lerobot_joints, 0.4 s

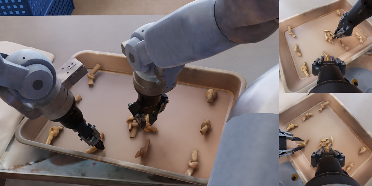R joints 49 74 -113 78 128 -35 4, 592 -77 24, 21 16 -97, 61 -79 0, 22. L joints 126 74 -66 -92 -131 26 -10, 532 37 24, 23 -21 -95, -67 -74 0, 34. Camera 0 -198 705, 71 15 -69, 11 -99 -11
{"right_j1.pos": 49.2, "right_j2.pos": 73.8, "right_j3.pos": -112.6, "right_j4.pos": 78.1, "right_j5.pos": 128.2, "right_j6.pos": -35.3, "right_j7.pos": 4.3, "right_grip.pos": 21, "left_j1.pos": 126.3, "left_j2.pos": 74.0, "left_j3.pos": -65.7, "left_j4.pos": -92.1, "left_j5.pos": -130.8, "left_j6.pos": 25.8, "left_j7.pos": -9.6, "left_grip.pos": 33}

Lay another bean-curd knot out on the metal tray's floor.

{"right_j1.pos": 51.2, "right_j2.pos": 71.6, "right_j3.pos": -113.2, "right_j4.pos": 81.2, "right_j5.pos": 128.0, "right_j6.pos": -35.0, "right_j7.pos": 4.7, "right_grip.pos": 18, "left_j1.pos": 123.9, "left_j2.pos": 73.2, "left_j3.pos": -66.1, "left_j4.pos": -93.1, "left_j5.pos": -131.6, "left_j6.pos": 27.4, "left_j7.pos": -9.4, "left_grip.pos": 33}
